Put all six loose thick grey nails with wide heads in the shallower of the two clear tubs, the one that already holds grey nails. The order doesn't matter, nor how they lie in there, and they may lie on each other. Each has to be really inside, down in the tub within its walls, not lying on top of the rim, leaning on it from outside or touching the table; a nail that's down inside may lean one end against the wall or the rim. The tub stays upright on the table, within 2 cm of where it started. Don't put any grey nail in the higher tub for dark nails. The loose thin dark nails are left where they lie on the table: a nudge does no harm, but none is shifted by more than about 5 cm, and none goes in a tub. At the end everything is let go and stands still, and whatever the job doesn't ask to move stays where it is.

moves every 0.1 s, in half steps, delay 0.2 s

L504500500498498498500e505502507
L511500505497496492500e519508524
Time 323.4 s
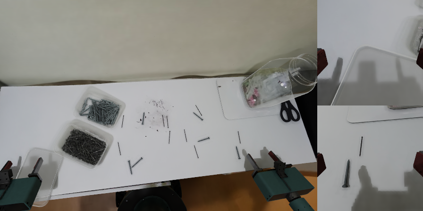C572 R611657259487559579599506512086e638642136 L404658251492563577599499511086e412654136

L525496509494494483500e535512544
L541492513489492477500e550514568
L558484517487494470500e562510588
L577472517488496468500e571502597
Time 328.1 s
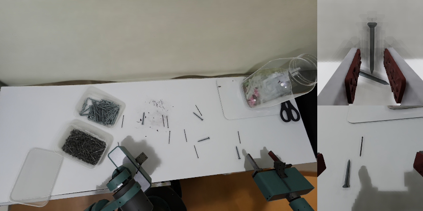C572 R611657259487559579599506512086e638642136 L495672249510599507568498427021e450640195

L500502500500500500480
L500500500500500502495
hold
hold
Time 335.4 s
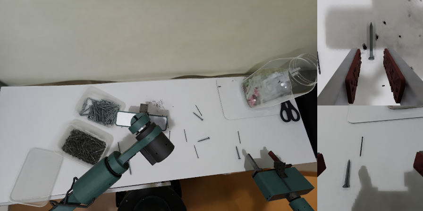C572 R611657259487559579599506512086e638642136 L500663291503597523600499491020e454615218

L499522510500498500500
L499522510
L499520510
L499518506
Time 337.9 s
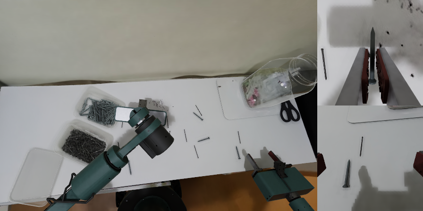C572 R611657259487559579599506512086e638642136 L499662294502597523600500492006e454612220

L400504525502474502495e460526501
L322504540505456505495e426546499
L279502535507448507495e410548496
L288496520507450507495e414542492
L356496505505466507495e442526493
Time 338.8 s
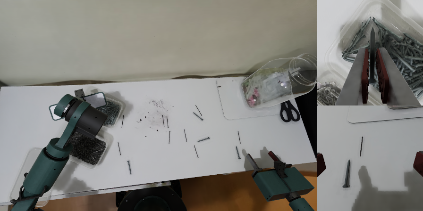C572 R611657259487559579599506512086e638642136 L447661301486595527593504536006e434622219

hold
L500510500
L500520500
L500526500
L500526500
L498516500500500500515
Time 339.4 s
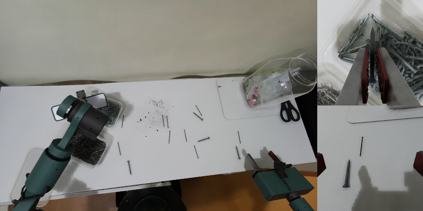C572 R611657259487559579599506512086e638642136 L448664301486595527593504536006e434623219

L500506500500500500515
L500490500500500500508
L500478500
L500474500
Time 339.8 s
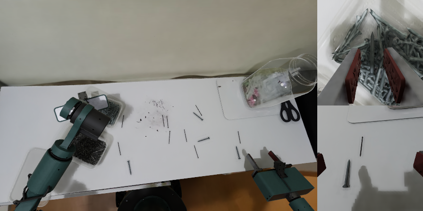C572 R611657259487559579599506512086e638642136 L448666301486595526593504536020e434624218

L500472500
L500472500
L500472500
L500472502
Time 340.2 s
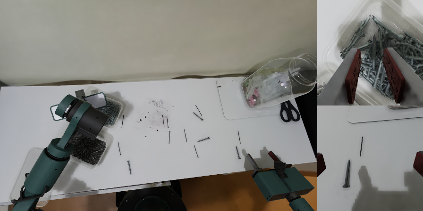C572 R611657259487559579599506512086e638642136 L447661301485595527593504536020e434622219

L500472502
L500472500
L500472500
L500484500
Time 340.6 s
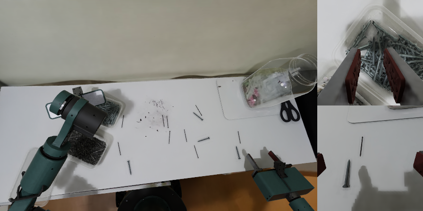C572 R611657259487559579599506512086e638642136 L447654301485595527593504536020e434620221

L500496500
hold
hold
L516504488496500496500e502504496
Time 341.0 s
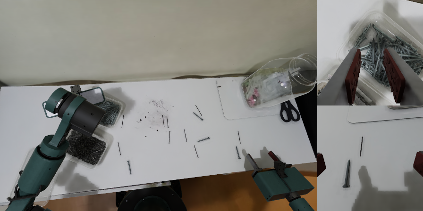C572 R611657259487559579599506512086e638642136 L447652301485595527593504536020e435619221

L558516452487500488500e511510491
L603528407476502481500e522518484
L630528366465504476500e531524477
L634520338458506479500e535524474
L618506331457508485500e535522474
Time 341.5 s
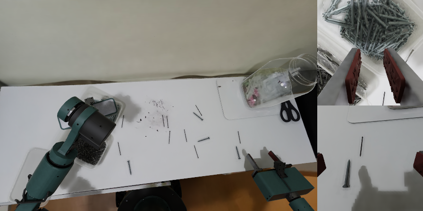C572 R611657259487559579599506512086e638642136 L467656283499600510593498535020e439621219

L591496343461512489500e533520476
L559490374470512495500e527516479
L531492423482508498500e518508488
L511498473494504499500e507502495
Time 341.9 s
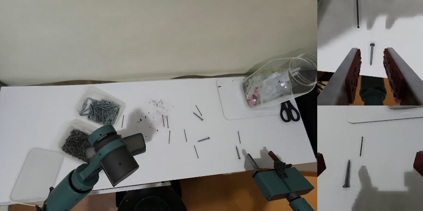C572 R611657259487559579599506512086e638642136 L486656253507598484595499530020e445625215

L502500496
hold
hold
hold
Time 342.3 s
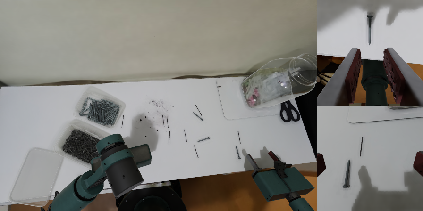C572 R611657259487559579599506512086e638642136 L489656246507597478596499528020e447626213

L498512500
L498524500
L498526500
L498526498
L498526498500502500500
L498526500
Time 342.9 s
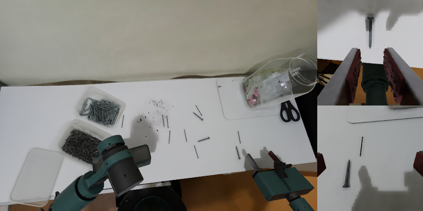C572 R611657259487559579599506512086e638642136 L489661246507597478596499528020e445628212

L498528500
L498528500500502500500
L500514500
L498512500
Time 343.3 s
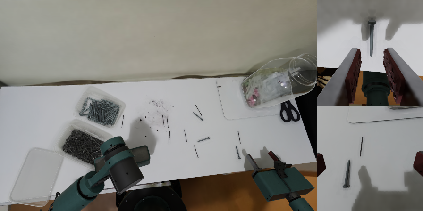C572 R611657259487559579599506512086e638642136 L489667246507597478596499526020e444630210

L498520500
L498518498
L500514500
L500516500
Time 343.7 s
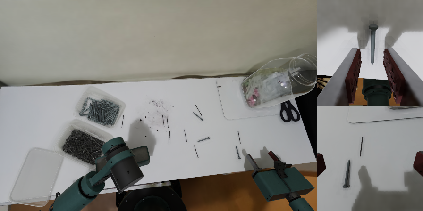C572 R611657259487559579599506512086e638642136 L488670245506597478596499526020e443632210

L500510500
L500506500
L500508500
L500506500500502500480
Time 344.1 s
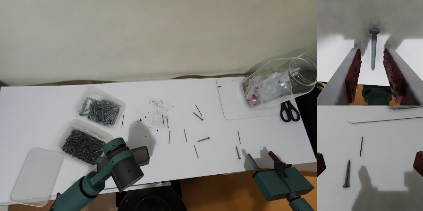C572 R611657259487559579599506512086e638642136 L489672246507597478596499526020e442632209

L500502500500502500480
L500500500500500500495
L500500500500500500495
L500500500500500500495
